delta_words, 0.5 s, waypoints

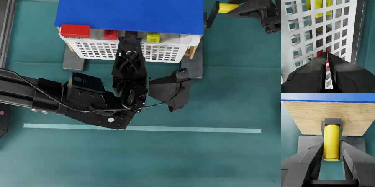R 196 484 341, -77 64 2, 4 2 100, 19. L -22 541 253, 7 62 78, -2 78 -62, 0. Camera 690, -1 96 29, 100 1 0

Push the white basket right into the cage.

R right 1 away 5 tipaway 1 cw 1 close 19 L left 2 down 5 away 35 tipaway 1 ccw 1 tipleft 1 open 1
